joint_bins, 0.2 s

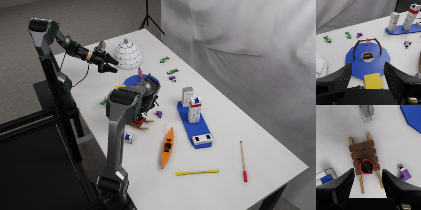R joints 23 115 -78 24 51 -80, 270 19 79, -8 33 -94, 96 28 2, 54. L joints 45 85 -23 95 -56 -39, 287 326 144, 76 -42 -49, -48 -88 0, 63. Camera -127 -825 1009, 36 63 -69, 86 -50 0

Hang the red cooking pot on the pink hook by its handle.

128 128 128 128 128 128 142 128 128 128 128 128 128 163
